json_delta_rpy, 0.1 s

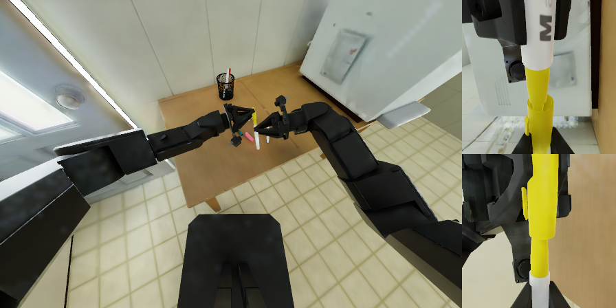R 503 -68 136, 1 94 -35, 13 -35 -93, 10. L 578 -51 141, 28 -95 14, 13 -11 -99, 11. Base. Camera 220 25 470, 50 -1 -87, -1 -100 0

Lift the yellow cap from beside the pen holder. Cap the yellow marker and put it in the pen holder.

{"right": {"position": {"x": 2.2, "y": -0.5, "z": 0.1}, "rotation": {"roll": 0.0, "pitch": -0.1, "yaw": -0.1}, "grip": 0.00}, "left": {"grip": 0.00}}
